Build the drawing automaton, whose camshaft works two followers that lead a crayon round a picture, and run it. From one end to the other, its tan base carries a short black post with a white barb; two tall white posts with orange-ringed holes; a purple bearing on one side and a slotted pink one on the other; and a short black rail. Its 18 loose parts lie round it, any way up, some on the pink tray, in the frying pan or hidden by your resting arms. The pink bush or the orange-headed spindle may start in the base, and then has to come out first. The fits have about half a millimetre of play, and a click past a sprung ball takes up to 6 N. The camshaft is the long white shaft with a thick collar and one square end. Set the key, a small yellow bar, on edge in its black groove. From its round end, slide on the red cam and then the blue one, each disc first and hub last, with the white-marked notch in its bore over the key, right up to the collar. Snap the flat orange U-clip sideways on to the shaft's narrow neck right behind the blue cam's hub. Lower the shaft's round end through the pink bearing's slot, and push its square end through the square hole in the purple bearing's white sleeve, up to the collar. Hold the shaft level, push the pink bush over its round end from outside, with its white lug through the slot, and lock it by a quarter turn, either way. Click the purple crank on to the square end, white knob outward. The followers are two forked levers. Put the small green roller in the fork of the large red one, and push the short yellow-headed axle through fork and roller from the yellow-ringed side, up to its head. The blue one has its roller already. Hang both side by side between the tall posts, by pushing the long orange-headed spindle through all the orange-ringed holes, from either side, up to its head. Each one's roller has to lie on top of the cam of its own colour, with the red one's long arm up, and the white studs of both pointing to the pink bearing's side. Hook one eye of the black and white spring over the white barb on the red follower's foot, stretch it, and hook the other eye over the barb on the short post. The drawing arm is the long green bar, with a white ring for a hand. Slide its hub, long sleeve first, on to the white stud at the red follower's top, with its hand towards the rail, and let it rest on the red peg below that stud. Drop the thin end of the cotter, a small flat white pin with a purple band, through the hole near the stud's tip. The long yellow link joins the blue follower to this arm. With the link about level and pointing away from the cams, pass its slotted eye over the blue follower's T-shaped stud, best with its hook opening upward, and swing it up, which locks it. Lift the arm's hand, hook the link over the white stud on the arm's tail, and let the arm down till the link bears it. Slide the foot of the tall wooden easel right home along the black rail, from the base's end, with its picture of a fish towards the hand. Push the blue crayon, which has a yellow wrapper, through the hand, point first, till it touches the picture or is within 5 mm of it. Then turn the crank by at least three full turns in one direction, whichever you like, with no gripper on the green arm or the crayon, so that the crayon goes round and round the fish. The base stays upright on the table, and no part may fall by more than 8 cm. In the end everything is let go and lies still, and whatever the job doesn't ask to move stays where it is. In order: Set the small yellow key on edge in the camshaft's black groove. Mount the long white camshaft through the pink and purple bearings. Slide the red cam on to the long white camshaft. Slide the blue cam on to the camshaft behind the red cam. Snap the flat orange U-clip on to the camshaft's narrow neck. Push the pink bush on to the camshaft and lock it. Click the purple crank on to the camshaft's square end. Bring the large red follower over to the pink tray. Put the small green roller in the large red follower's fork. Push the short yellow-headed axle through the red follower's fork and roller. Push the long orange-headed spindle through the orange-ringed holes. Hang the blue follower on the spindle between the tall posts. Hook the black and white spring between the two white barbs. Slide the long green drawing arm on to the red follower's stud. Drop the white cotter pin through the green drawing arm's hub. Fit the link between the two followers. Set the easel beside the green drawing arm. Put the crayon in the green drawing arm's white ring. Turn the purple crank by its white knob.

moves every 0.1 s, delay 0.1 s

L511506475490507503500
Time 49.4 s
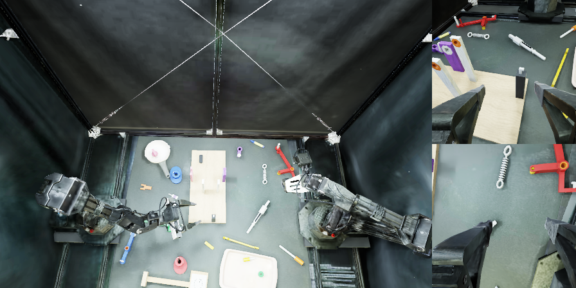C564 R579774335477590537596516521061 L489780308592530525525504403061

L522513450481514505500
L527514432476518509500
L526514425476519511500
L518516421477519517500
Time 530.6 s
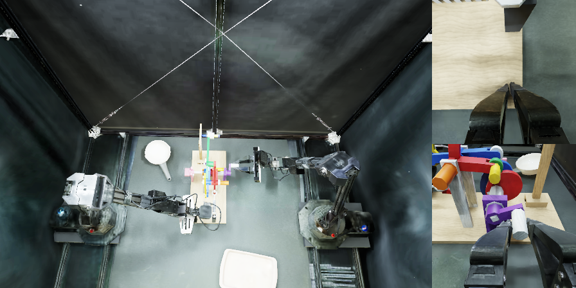C564 R525790359403524504503494600015 L485811307536593500498500400000

R499518500 L495507500
R500518496 L495507500
R499517494 L494508500
R499515491 L495507500
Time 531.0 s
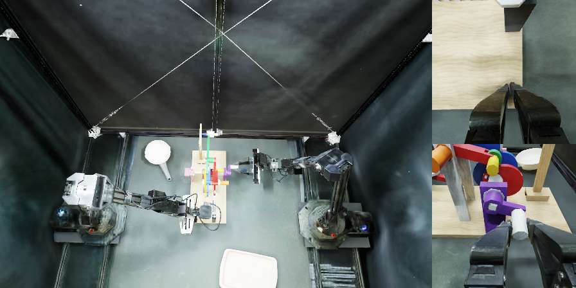C564 R525795359403523504503493600015 L485811307536593500498500400000

R499515488 L494507500
R500513485 L495507499
R500513482 L495507499
R499508480 L495507500
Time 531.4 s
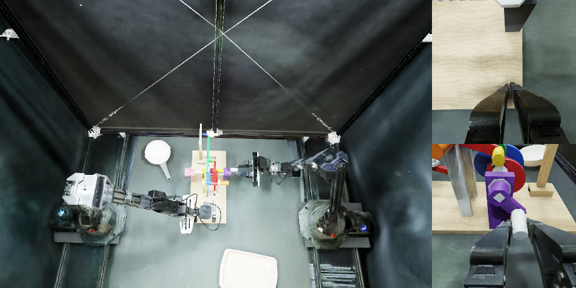C564 R525798357403523506504492600015 L485811307536593500498500400000

R499506477499498498490 L494508500
R499504475498497498490 L494507500
R499501474499497499490 L494508500
R499496476500497499490 L494507500
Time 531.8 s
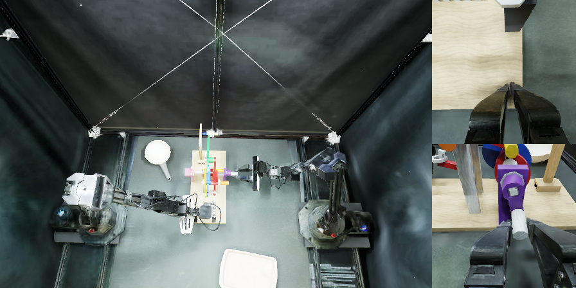C564 R525800353403524507506494600015 L485811307536593500498500400000

R499492478 L495507500
R499489481 L494507500
R499485484 L495507499
R499484486 L495507499
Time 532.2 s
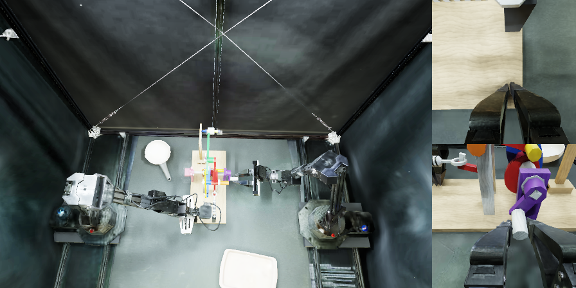C564 R525798347403525505504494600015 L485811307536593500498500400000

R500482488 L495507500
R500482492 L494508500
R500481495 L494508500
R500481499 L494508500
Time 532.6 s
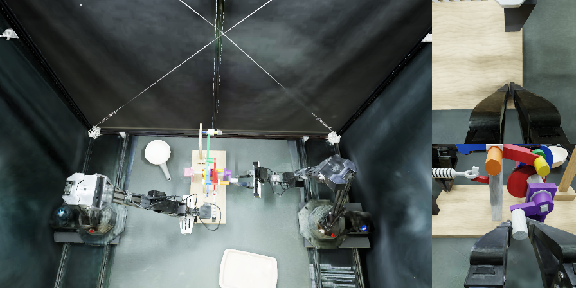C564 R524793344403525505503494600015 L485811307536593500498500400000

R500481502 L494507500
R500486503 L494507500
R499491502 L494508500
R500494501 L495507500
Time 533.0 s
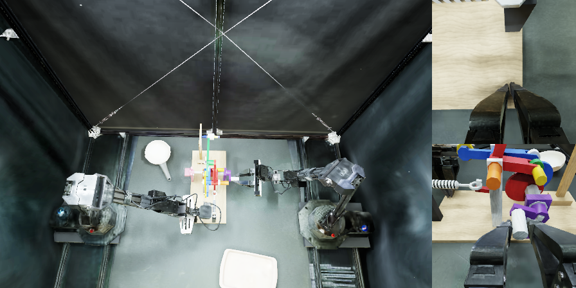C564 R525789344403526504503494600015 L485811307536593500498500400000

R499494501 L495507500
R499494501 L494507500
R499494501 L494507499
R500495501 L495507500
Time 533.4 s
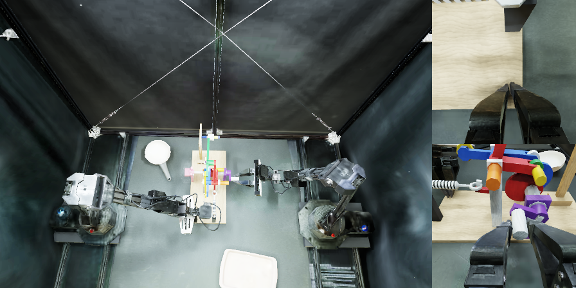C564 R525789344403526504503494600015 L485811307536593500498500400000

R499496500 L495507500
R500498499 L494507500
R499498499 L494508500
L494507499
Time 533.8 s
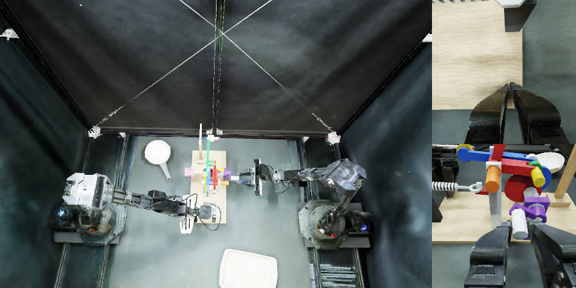C564 R525788344403526505503494600015 L485811307536593500498500400000

R499498499 L495507500
L495507499
L494507500
L494507500
L494507500
R499495502 L494507500
R499491505 L494507500
R499488508 L495507500
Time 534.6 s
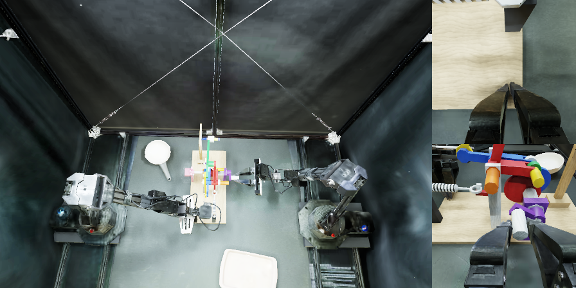C564 R525788345403526505503494600015 L485811307536593500498500400000

R499488511 L495507500
R499489515 L495507500
R499491517 L494507500
R499492519 L494508500
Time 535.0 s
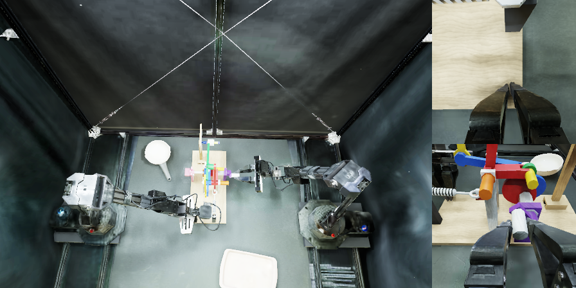C564 R525785347404527502501495600015 L485811307536593500498500400000

R499493523 L494507500
R499496526501502502490 L494507500
R499500527500503502490 L494507500
R499504526500503502490 L494507500
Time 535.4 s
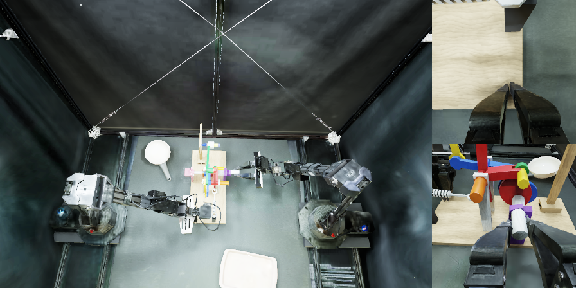C564 R525784350404526501499494600015 L485811307536593500498500400000

R499508525500503501490 L495507500
R500513524500503500490 L495507500
R499516522500503500490 L494507500
R499519518500503500490 L494507500
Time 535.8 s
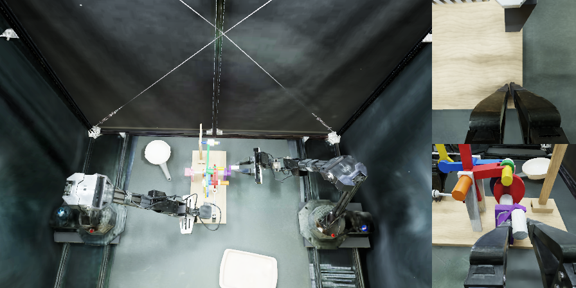C564 R525785356403524501500493600015 L485811307536593500498500400000

R500521515499503499490 L494507500
R499522510499503499490 L495507500
R499524505 L494507500
R499525502 L495507500
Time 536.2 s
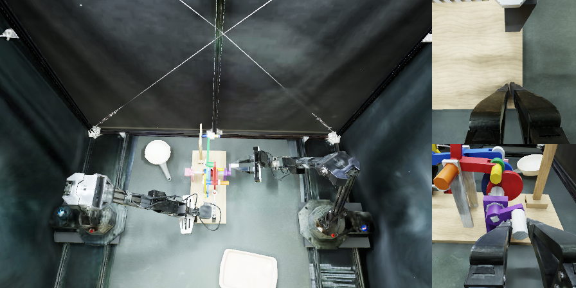C564 R525789359403524503502493600015 L485811307536593500498500400000

R499525498 L495507500
R499524493498500498490 L494507500
R499523490497500498490 L494507500
R499523485497500498490 L494507500
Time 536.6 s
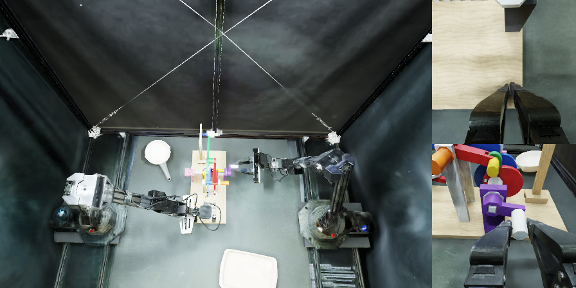C564 R525794359403523504502491600015 L485811307536593500498500400000

R499523482497500498490 L494507500
R499520479498500497490 L495507500
R499518475497499497490 L495507500
R498515472497498497490 L494507500
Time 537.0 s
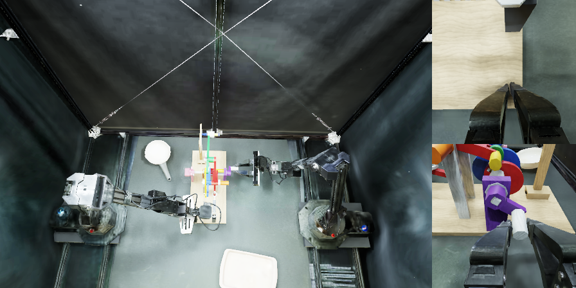C564 R525796358403522508506491599015 L485811307536593500498500400000

R498513468497496497490 L494507501
R497510465498495497490 L494507500
R496505463498494498490 L494507500
R496500463499494498490 L496507501
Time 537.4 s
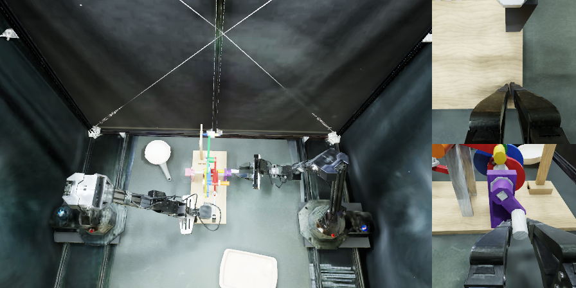C564 R526798355403524510509494599015 L485811307536593500498500400000

R495493466500494500490 L495507501
R495486474501495501490 L494508501
R496483483501497501490 L494507501
R497483489 L494507501
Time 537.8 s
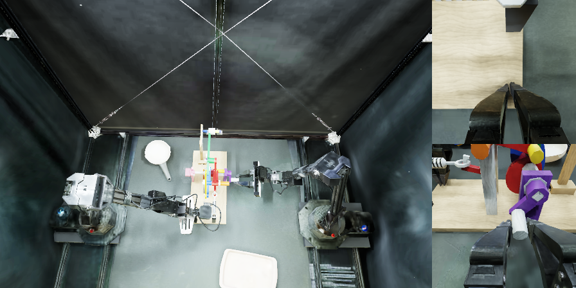C564 R525797345403526504503495600015 L485811307537593500498501400000

R498484494 L494507500
R499485498 L494507500
R499486502 L495508500
R499486504 L495507500
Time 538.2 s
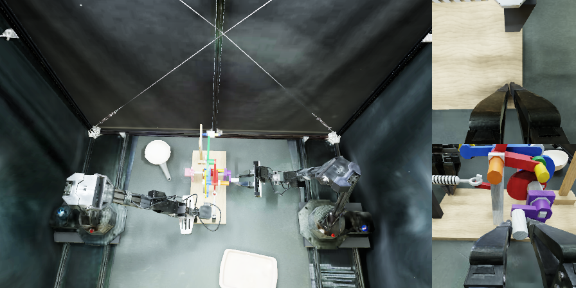C564 R525791343403525503502494600015 L485811307536593500498501400000

R500488506 L494508500
R500489508 L494508501
R500489510 L495507501
R500490513 L494507500
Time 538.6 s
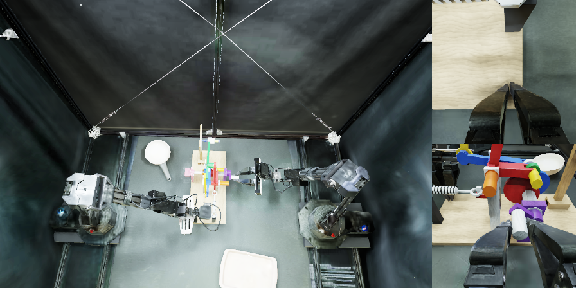C564 R525787345403526503502495600015 L485811307537593500498501400000

R499489515 L494508501
R499491518 L494507500
R499492521502502502490 L495508500
R499495523502502502490 L494508501
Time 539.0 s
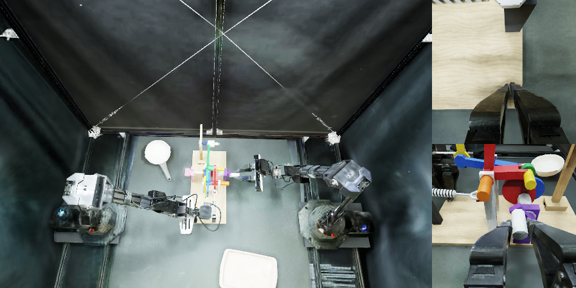C564 R525785347404527501500495600015 L485811307537593500498501400000

R499497525501503502490 L495507500
R499501526500503502490 L494507500
R499505526500503501490 L494507501
R499509525500503501490 L494507501
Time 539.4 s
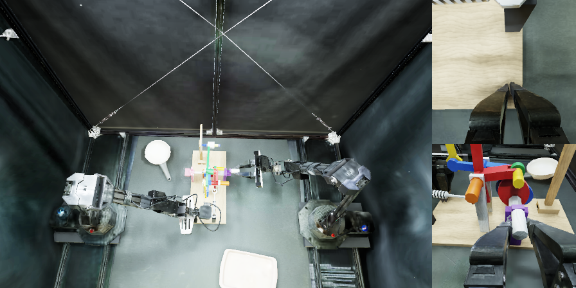C564 R525784352403525501499493600015 L485811307537593500498501400000

R499513524499503500490 L494507501
R499511519500503500490 L494508501
R500509513 L494508500
R499506510 L494507500
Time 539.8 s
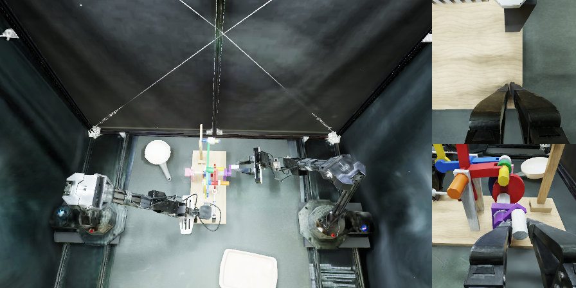C564 R525785356403524502500493600015 L485811307537593500498501400000

R499506510499503499490 L494507501
R500506510499503499490 L494507501
R499505510 L494508501
R500506510499503499490 L494508500
R499506509 L495507501
R499506509 L494507501
R499506510499503499490 L494507501
R499506509 L494507500
R499506509499503499490 L494507501
R499505509 L494508501
R499511512499503499490 L494507501
R499515514 L494507500
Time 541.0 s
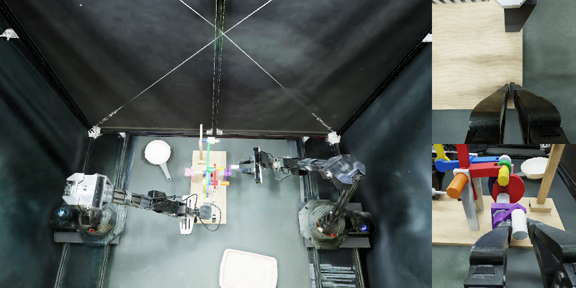C564 R525786356403524502500493600015 L485811307537593500498501400000

R499518512 L494507501
R499519509 L494507501
R499520504 L494508501
R499520502 L494508501
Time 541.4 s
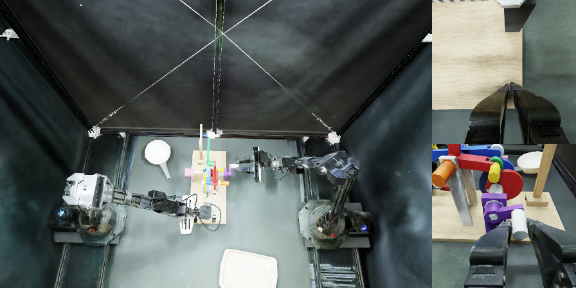C564 R525790359403525503501494600015 L485811307537593500498501400000

R499520497 L495507500
R499521494 L494507501
R499519491 L494507501
R500521487 L494508500
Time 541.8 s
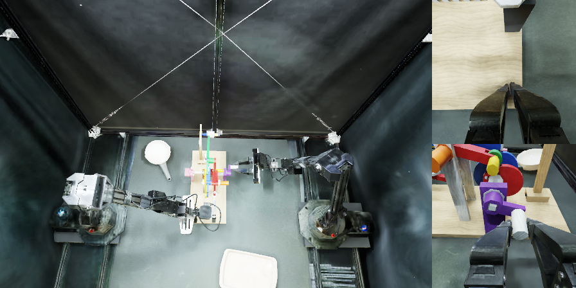C564 R525794359403523504502492600015 L485811307536593500498501400000

R500518484 L494508500
R500518479498499498490 L494507501
R500515476498499498490 L494508501
R500513473497498498490 L494508501
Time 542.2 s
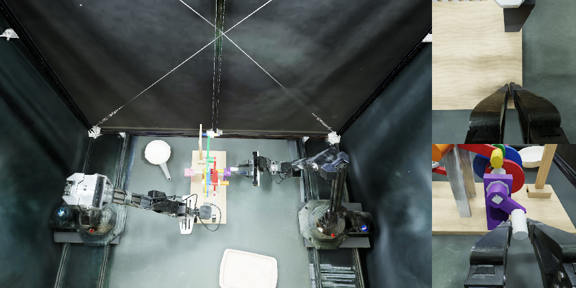C564 R525797357403523507505491600015 L485811307536593500498501400000

R499509471497497498490 L495507500
R498506467498496498490 L495507501
R498503464498495498490 L494507500
R497498464499494499490 L494508501
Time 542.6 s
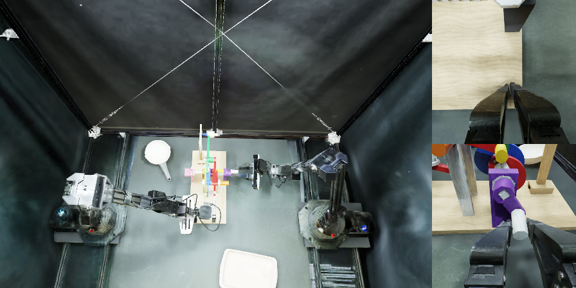C564 R525799354403524509508494599015 L485811307537593500498501400000

R498491469500495500490 L495508500
R498486476501497500490 L494507500
R499483483 L494508500
R498482487 L494507501
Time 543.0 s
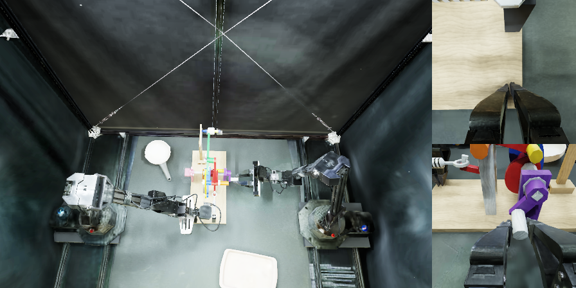C564 R525797346404526505504495600015 L485811307537593500498501400000

R499482492 L494507501
R500482495 L494508501
R500482500 L494507500
R500483503 L494507500
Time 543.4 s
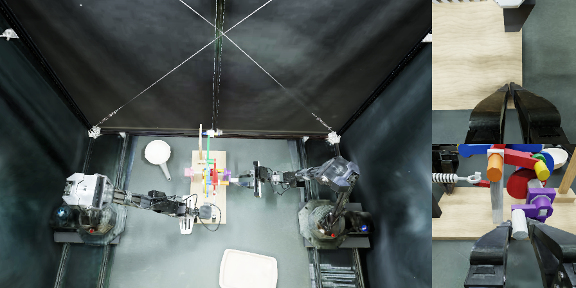C564 R524791343403525504503494600015 L485811307537593500498501400000

R500485506 L494508501
R501486508 L494508501
R501487511 L494507501
R500487512 L495508501
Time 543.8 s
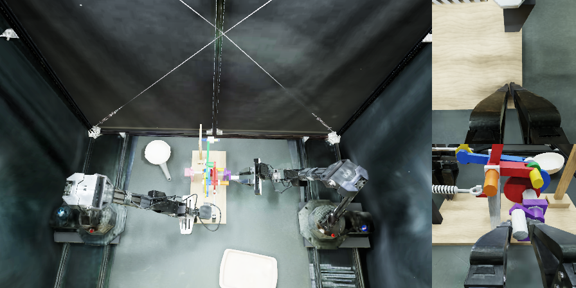C564 R524787345404526504503495600015 L485811307537593500498501400000

R501489515 L494508500
R501490518 L494507500
R501492521 L495507501
R500493523 L494508500
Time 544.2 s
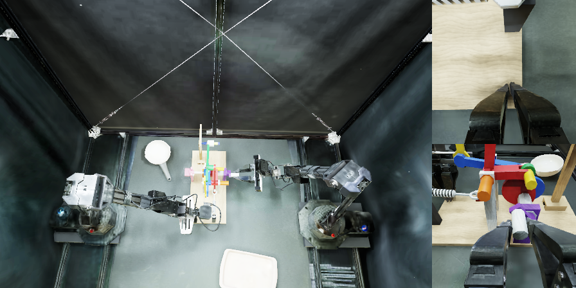C564 R524785347404527502501495600015 L485811307537593500498501400000

R500497524 L494508501
R501500525501502502490 L494508500
R500505524 L494507500
R501509524 L494508500
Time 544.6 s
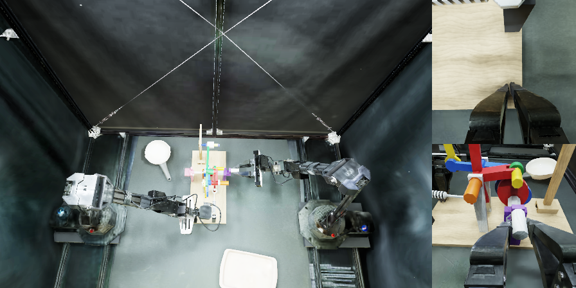C564 R524784352403525501500493600015 L485811307537593500498501400000

R501512521 L494507501
R501515518 L495508501
R501517515 L494508501
R500519512 L494508501
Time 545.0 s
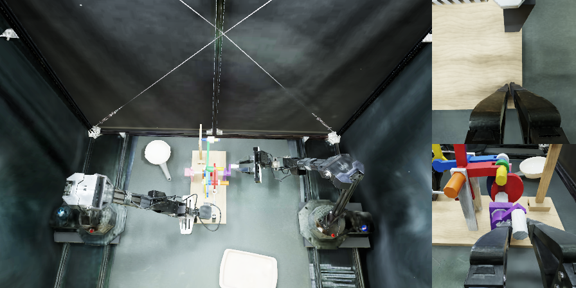C564 R525786357403524502501493600015 L485811307537593500498501400000

R500520509 L494507501
R500522505 L495507501
R500521501 L494507501
R500522497 L494507500
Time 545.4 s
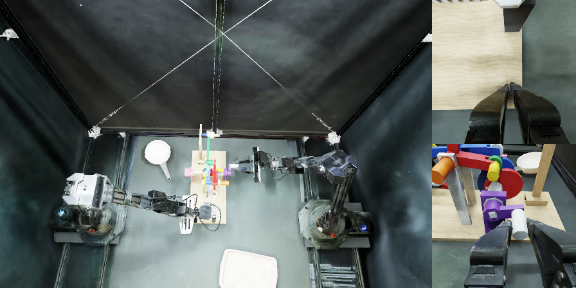C564 R525791359403524503501493600015 L485811307537593500498501400000

R500521493 L494508501
R500520491 L495508501
R500520486498501498490 L494508501
R500519483497500498490 L494507500
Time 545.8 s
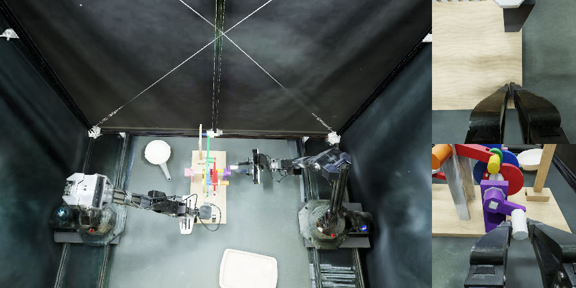C564 R525795359403523504502491600015 L485811307537593500498501400000

R500516479497500498490 L494507501
R500514476498499498490 L494508501
R500513477497498497490 L494507501
R499511480498497497490 L495507501
